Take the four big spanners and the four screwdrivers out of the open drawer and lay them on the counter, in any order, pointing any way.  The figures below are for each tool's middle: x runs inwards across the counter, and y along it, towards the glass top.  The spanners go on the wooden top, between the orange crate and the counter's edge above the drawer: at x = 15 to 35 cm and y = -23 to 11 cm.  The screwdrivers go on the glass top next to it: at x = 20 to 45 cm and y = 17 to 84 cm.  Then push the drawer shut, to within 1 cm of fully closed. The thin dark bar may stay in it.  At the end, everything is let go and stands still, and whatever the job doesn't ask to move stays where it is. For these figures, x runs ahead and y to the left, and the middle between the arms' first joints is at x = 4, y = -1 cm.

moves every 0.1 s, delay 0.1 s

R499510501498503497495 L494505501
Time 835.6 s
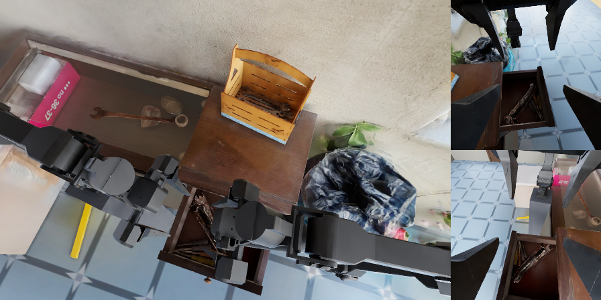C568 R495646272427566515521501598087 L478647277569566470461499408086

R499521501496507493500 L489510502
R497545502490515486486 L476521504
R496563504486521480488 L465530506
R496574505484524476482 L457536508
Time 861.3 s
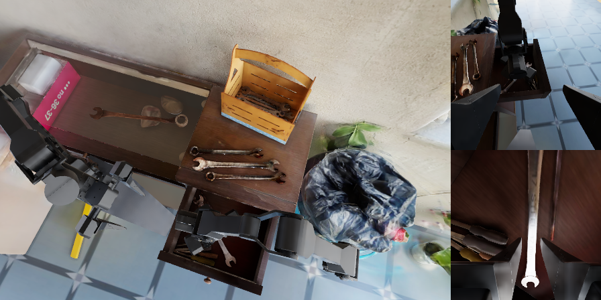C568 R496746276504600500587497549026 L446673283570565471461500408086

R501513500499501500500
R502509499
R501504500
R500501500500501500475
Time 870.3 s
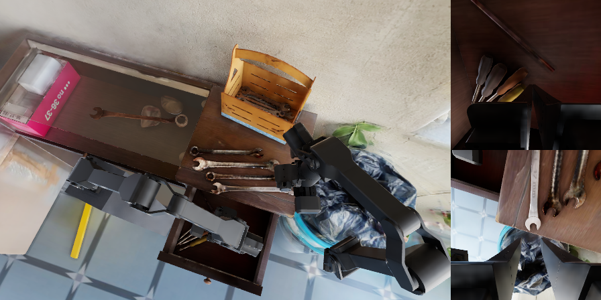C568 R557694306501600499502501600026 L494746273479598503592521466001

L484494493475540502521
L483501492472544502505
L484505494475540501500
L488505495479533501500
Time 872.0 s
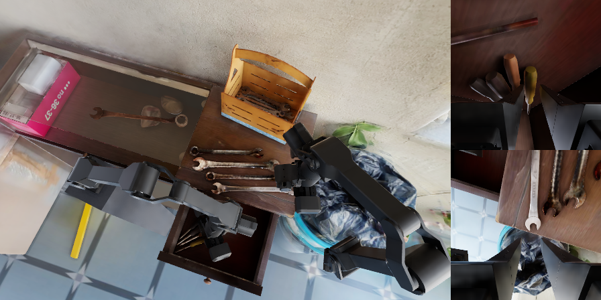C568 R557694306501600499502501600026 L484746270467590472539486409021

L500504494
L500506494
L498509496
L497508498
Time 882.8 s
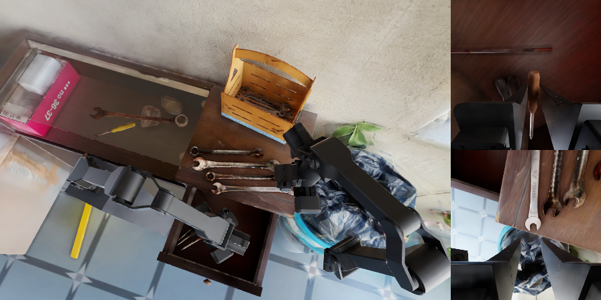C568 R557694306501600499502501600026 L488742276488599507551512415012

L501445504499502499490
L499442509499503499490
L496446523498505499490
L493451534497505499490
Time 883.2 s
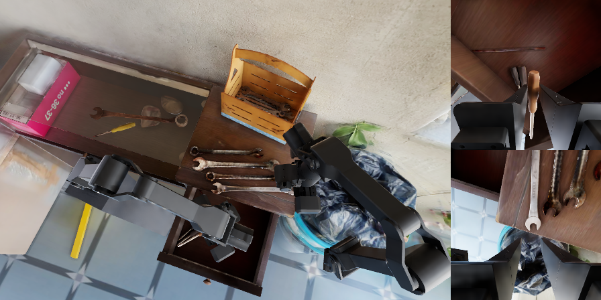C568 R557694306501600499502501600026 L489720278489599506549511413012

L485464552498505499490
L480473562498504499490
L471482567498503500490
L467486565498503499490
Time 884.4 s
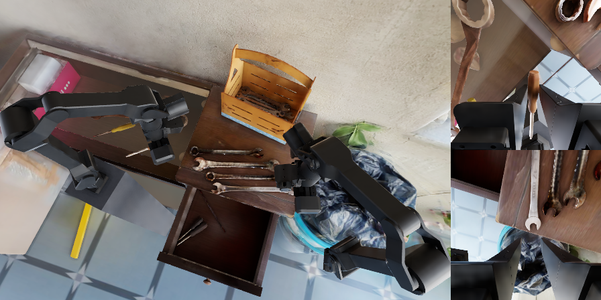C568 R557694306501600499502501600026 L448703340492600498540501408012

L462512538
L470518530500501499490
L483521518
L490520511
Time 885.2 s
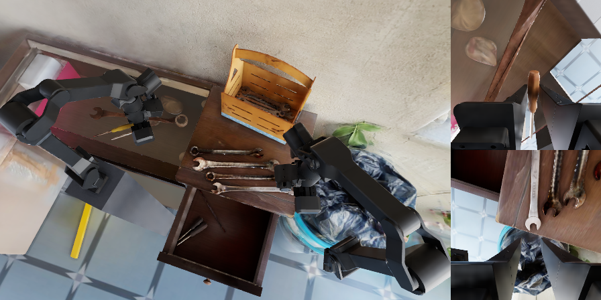C568 R557694306501600499502501600026 L431713359493600497538499408012

hold
hold
L500500500500500500514
L500500500501500500513
L501494498500500500512
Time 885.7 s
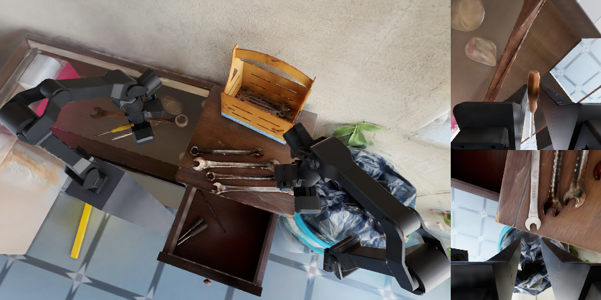C568 R557694306501600499502501600026 L431713359493600497538499407020

L502489496
L512482482
L520478468501499500500
L531484451503498501500
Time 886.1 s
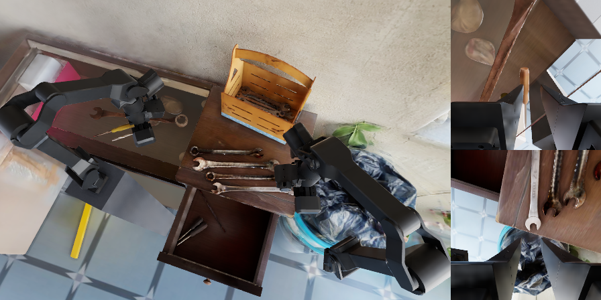C568 R557694306501600499502501600026 L434708354493600497538500407023

L537492440503496502500
L541498435504495502500
L540499435504494502500
L542501434505494502500
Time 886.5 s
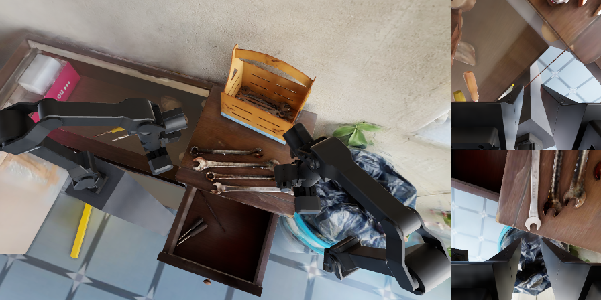C568 R557694306501600499502501600026 L446705334491600501542505409023

L544501433504494502500
L544502432504495502500
L544502433504495502500
L541509436505494503500
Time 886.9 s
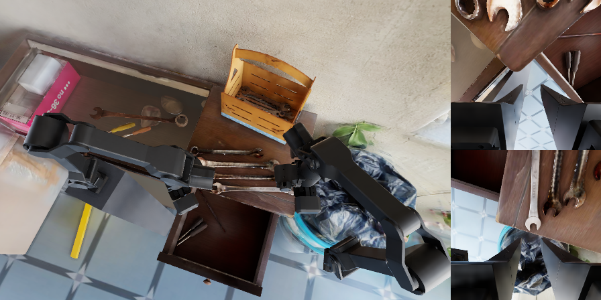C568 R557694306501600499502501600026 L466706304486599508548514414023

L538517441506493503500
L529532453506493503500
L523543463505494502500
L514553478503496502500
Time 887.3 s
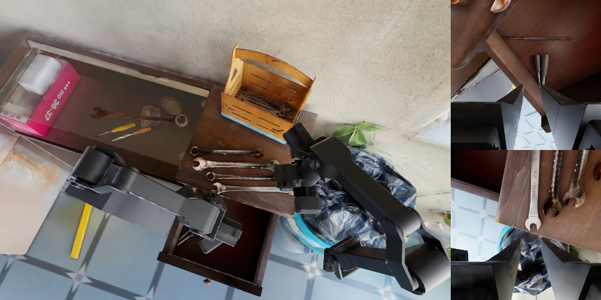C568 R557694306501600499502501600026 L479715282481597515555523420023

L509556487
L503551495
L500545499
L498530501
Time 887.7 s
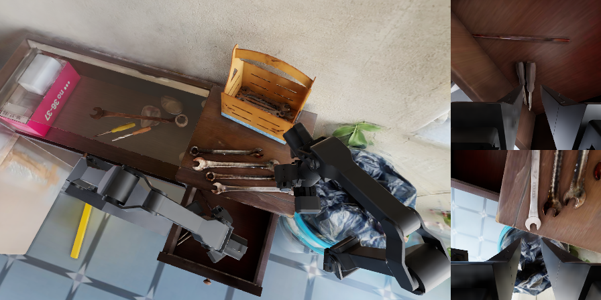C568 R557694306501600499502501600026 L482736278480597517556525421023

L498517501
L498507501
L500502500
hold
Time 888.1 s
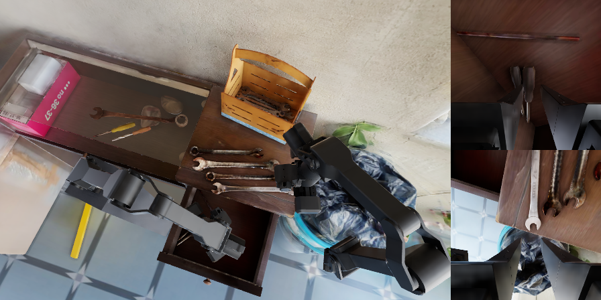C568 R557694306501600499502501600026 L482743278480597517557525421023

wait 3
L497504500
L493509500
L493512501
L497513502
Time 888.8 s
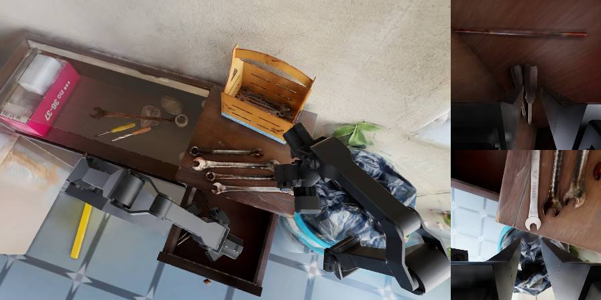C568 R557694306501600499502501600026 L480745278480597517556525421023

L499509501
L499506501
L501503499
L502502498
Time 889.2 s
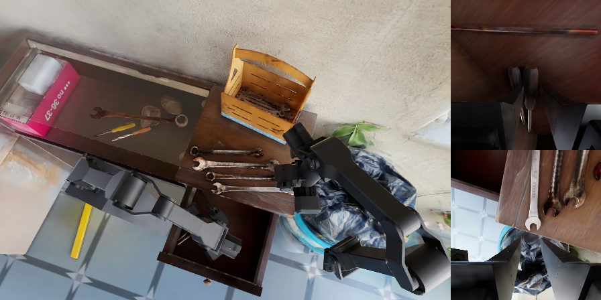C568 R557694306501600499502501600026 L479748279480597517556525421023

L501502498
L500503500
L499503501
hold
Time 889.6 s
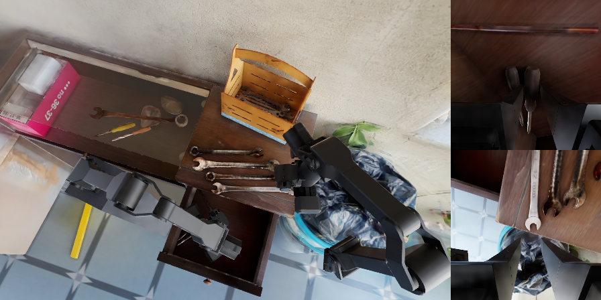C568 R557694306501600499502501600026 L479749278480596517556525421023

L499502500500499500476
L499502500500499500476
L499502500500500500484
L499502500500500500484
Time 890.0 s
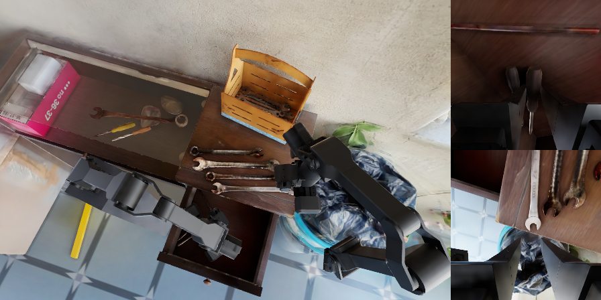C568 R557694306501600499502501600026 L479749278480597517557525422016

L499501500500500500484
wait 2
L499502500
L499502501
L499502501
L500498500
L501495500
L503483499
L505471498
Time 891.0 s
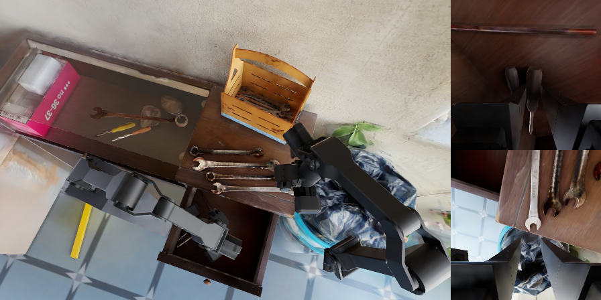C568 R557694306501600499502501600026 L480749278480597516557525422016

L504458497
L503452498
L501446504498503499490
L499443509496506498490
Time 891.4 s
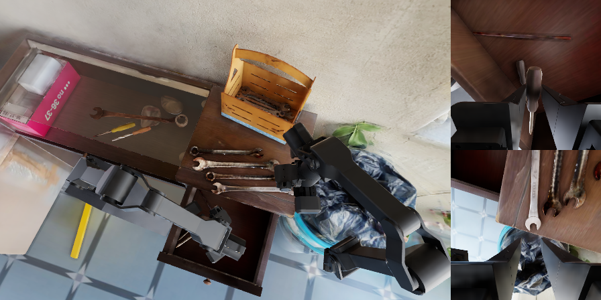C568 R557694306501600499502501600026 L482731278481597516557525421016

L498446523494508497490
L497452535494508497490
L495463553495508497490
L494471564496507497490
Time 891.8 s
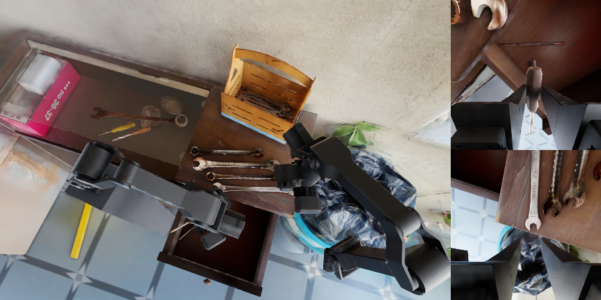C568 R557694306501600499502501600026 L481711288486598510549515414016

L484480568496505498490
L477485566496505498490
L466494561497504499490
L460498557498504499490
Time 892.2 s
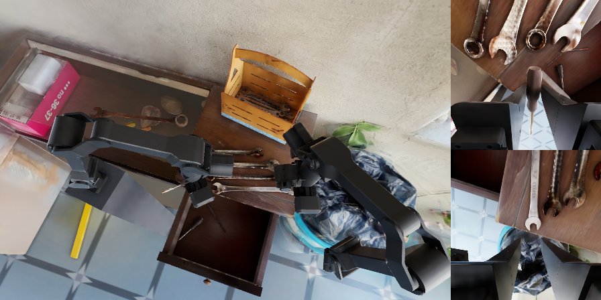C568 R557694306501600499502501600026 L474703315489599504543509410016

L457501555498503499490
L457501555498503498490
L458502553498503498490
L460504551498503499490
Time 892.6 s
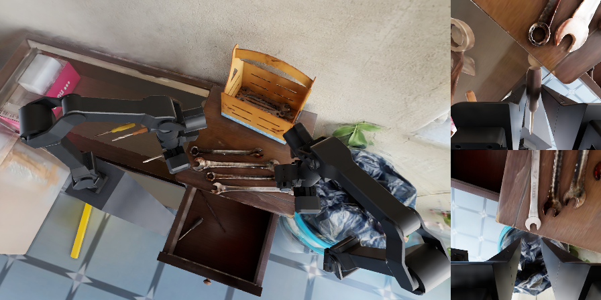C568 R557694306501600499502501600026 L457703337491600500540504408016

L467511542
L474518534499502499490
L484520520
L491519511
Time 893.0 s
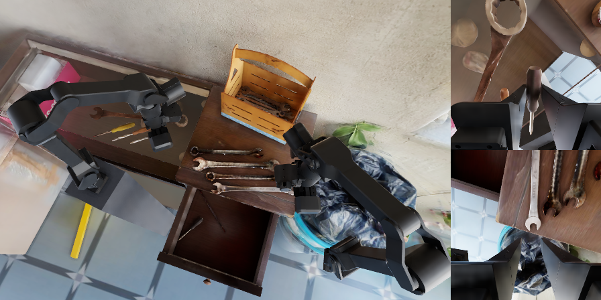C568 R557694306501600499502501600026 L445708353493600498537501407016

L497513503
L498508501
L500503500
hold
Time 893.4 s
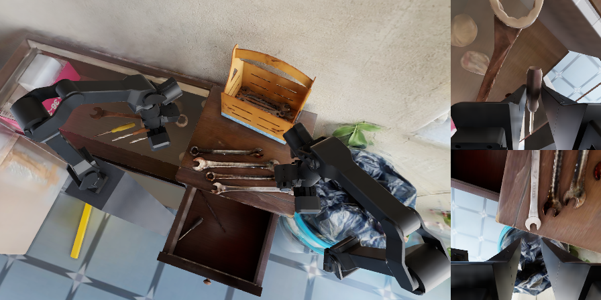C568 R557694306501600499502501600026 L444712354493600497537500407016

hold
hold
L500500500500499500514
L500500500500499500509
L501494498500500500508
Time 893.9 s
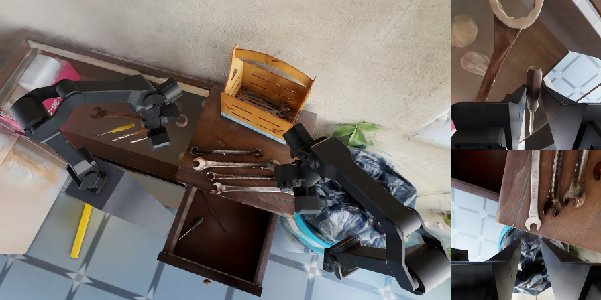C568 R557694306501600499502501600026 L444712354493600497537500407023

L502488496500500500495
L510482480501499500500
L517479465501498501500
L526485446503495502500
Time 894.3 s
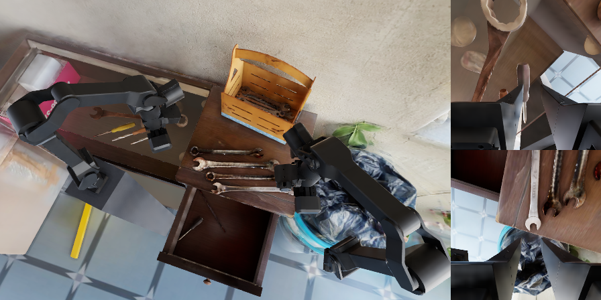C568 R557694306501600499502501600026 L446707349492600498538501407024

L530493436505491503500
L533499429506489503500
L534499429506489504500
L534502429506489504500
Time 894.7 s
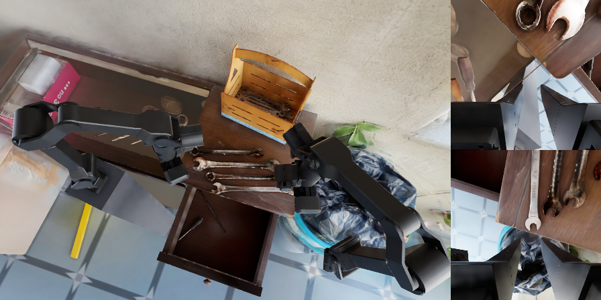C568 R557694306501600499502501600026 L459705323488599505547510413024

L536503428506489504500
L533512432507487504500
L531520436508487504500
L523535451507489504500
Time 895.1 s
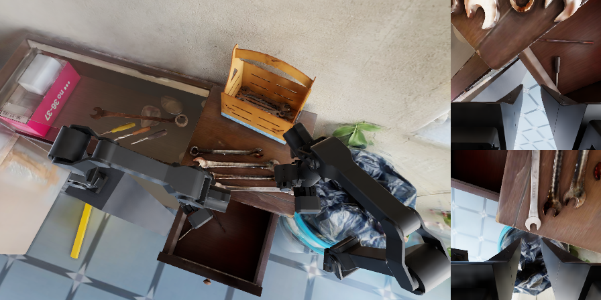C568 R557694306501600499502501600026 L472708295480597512559522422024

L518545462505491503500
L511554478503495502500
L507556487
L501552496
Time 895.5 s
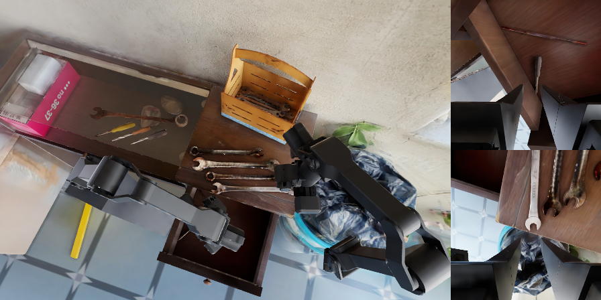C568 R557694306501600499502501600026 L478727282475595517566530431024

L498545500
L497530502
L498518502
L499507501
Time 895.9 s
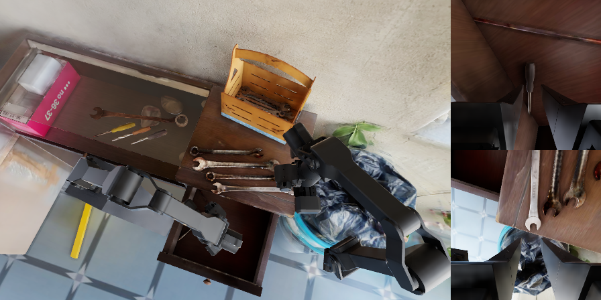C568 R557694306501600499502501600026 L478742282475595517565530430024

L500502501
hold
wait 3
L500503504
L502505507
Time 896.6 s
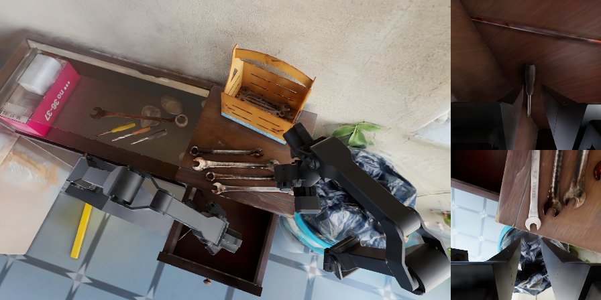C568 R557694306501600499502501600026 L477744282475595517566530431024

L500511508
L498515506
L497512504
L499507502
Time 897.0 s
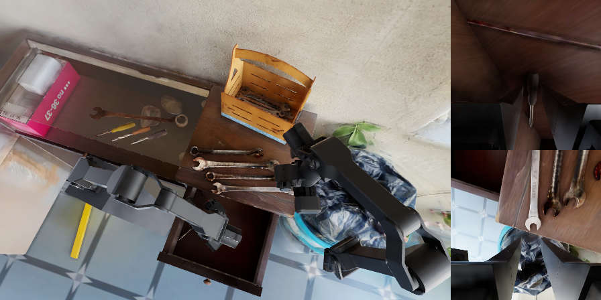C568 R557694306501600499502501600026 L477748285475595517566529431024

L500502501
hold
L499501501500500500476
L500502501500500500476
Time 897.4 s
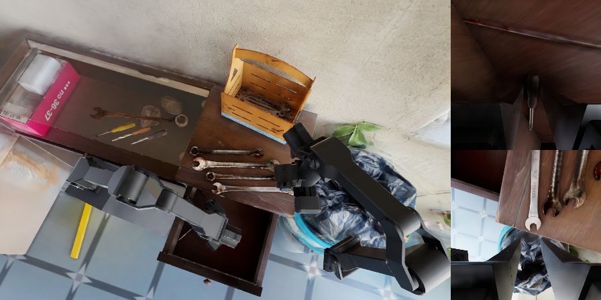C568 R557694306501600499502501600026 L477749285475595517566529431018

L500502501500500500487
L499501500500500500488
L499501500500500500488
L499501500500500500488
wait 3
L500497500
L502493500
L503479496
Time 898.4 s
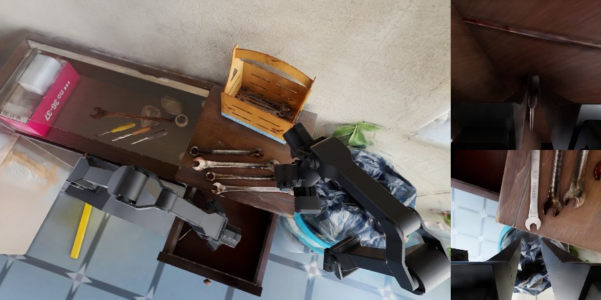C568 R557694306501600499502501600026 L477748285475595517566529431012

L505467493
L503456491500501500490
L501449490500502499490
L499445504497504498490
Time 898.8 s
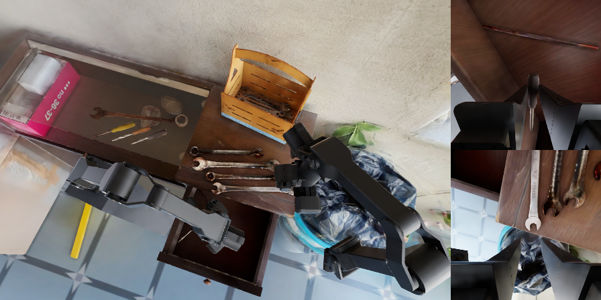C568 R557694306501600499502501600026 L479735282476595517565529430012

L498445520495505496490
R497501495500498499500 L499448540493508496490
R494502490501495498500 L500451550492511495490
R482505473503486496492 L497461563492514495490
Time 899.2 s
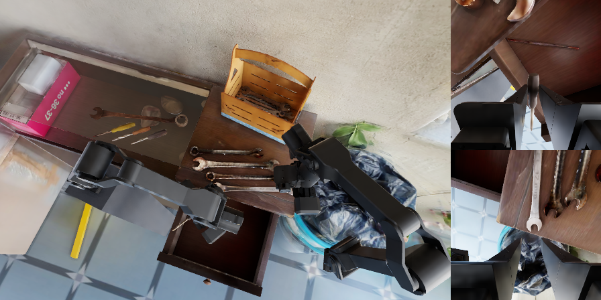C568 R556694305501600499499501600026 L479713292482598511560520422012

R473506460504478494492 L492470569493516495490
R464508449505472492490 L481484571495513497490
R460509446506471492500 L473493570496509497490
R459508443506470492492 L468500567496507498490
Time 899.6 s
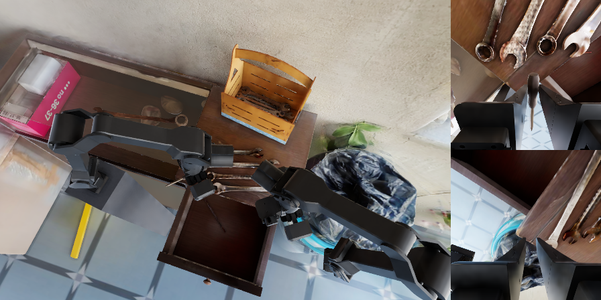C568 R544697288509599507468496595008 L474702319489599503545508411012

R460508444506471492500 L469501566496506498490
R460507445505473493495 L472509557498505498490
R462507446505476493500 L476517548499503498490
R462506447505478494500 L485521530
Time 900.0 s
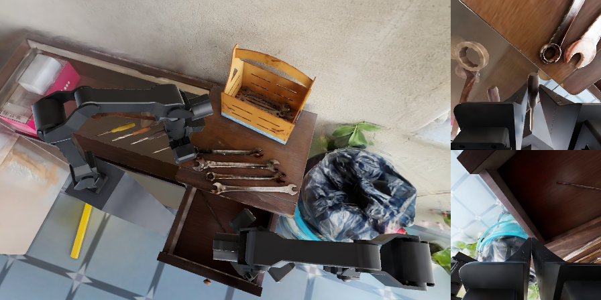C568 R527700266514597519433495574000 L463705344492600499539502408012

R463506447505479495500 L492521517
R463506447504480495500 L497515506
R463506447504480494500 L499510502
R466515457504482495500 L500504500
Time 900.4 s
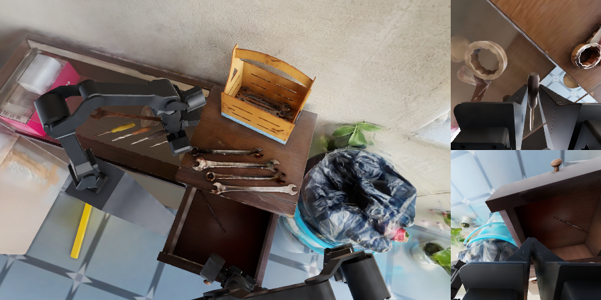C568 R512703244515594530414497551000 L460711350493600498539501408012

R470524466503484496500
R479536483502489497500
R485543493501493498500
R494543502501497499500
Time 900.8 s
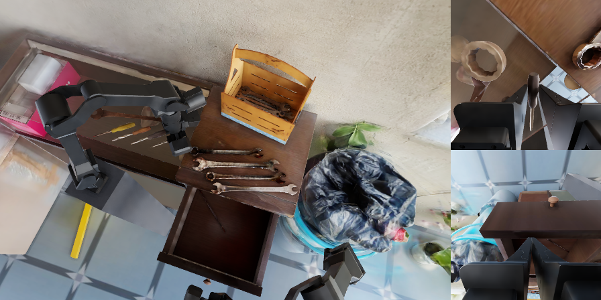C568 R502715233514592536406501533000 L460712350493600498538501408012

R499539504
R501528504
R501518503
R500507501
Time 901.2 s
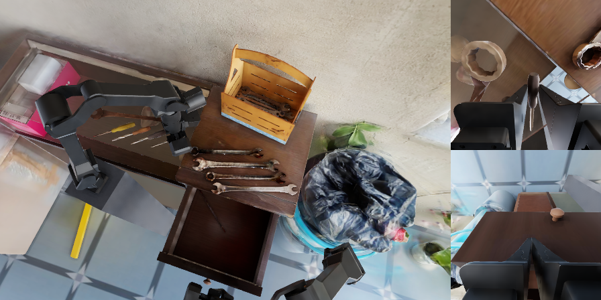C568 R501728234513592536405501532000 L460712350493600498538501408012

R500503501
hold
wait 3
R501500502 L500500500500500501514
R501499505500499500500 L500500500499500500509
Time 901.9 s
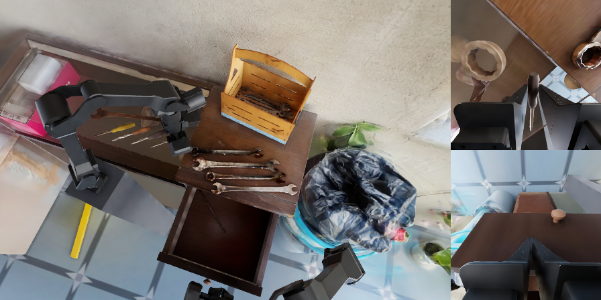C568 R501730235513592536405501532000 L460712350493600498538501408012

R504500513 L500493500500500500508
R506500519 L499488500500500500495
R509501527500499499500 L497475498500500500526
R511501535 L493464496500500500521
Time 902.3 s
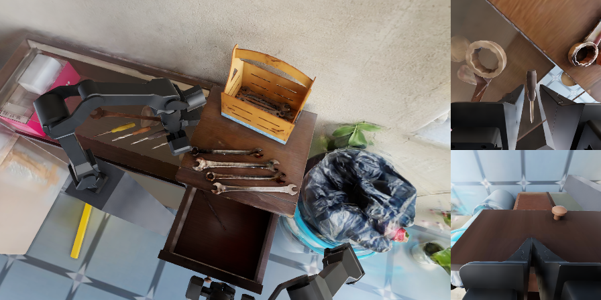C568 R502730239512593535405501530000 L459709350493600498538501408027

R512501539 L489459494500500500540
R512501540 L485460493500500500533
R513500540 L489470494500500500530
R513500539 L493480496500500500509
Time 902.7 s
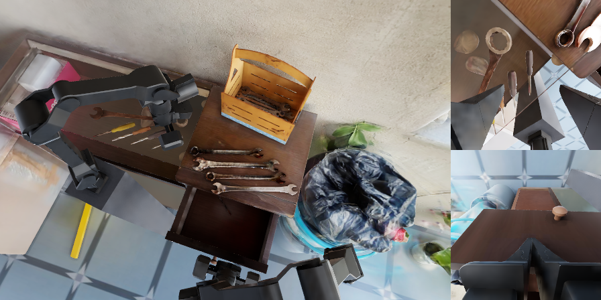C568 R507730254513593535405502530000 L455694348492600497538501408079

R512500539 L497491499
R512500539 L499497500
R512500540
R512500540
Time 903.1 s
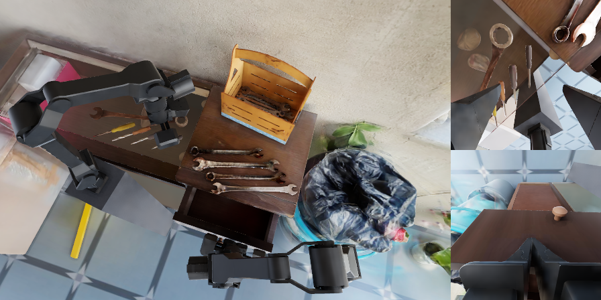C568 R512730269513593534405502530000 L454690347492600497538500408086

R512500539
R512499538
R511499532
R509499527
